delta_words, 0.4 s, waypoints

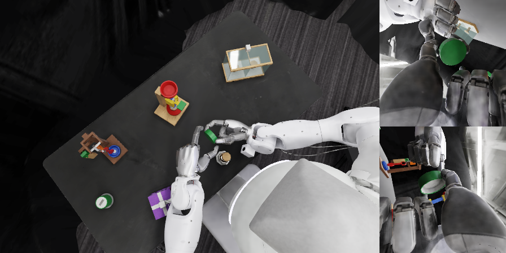R 89 842 123, -83 -31 -46, 55 -56 -62, 55, tips -51 -65 201, -51 -132 201, -22 -77 98, -3 -78 93, 16 -85 82. L 68 834 111, 58 51 64, -64 -20 74, 78, tips -59 50 200, -61 140 199, -28 75 100, -8 77 94, 9 86 86. Camera 996, 0 98 19, 100 0 0

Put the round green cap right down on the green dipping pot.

R near 1 tipaway 0 close 12t500500500r500500500 L right 10 down 8 away 11 tipaway 0 close 18t504508500i504491501r500500500
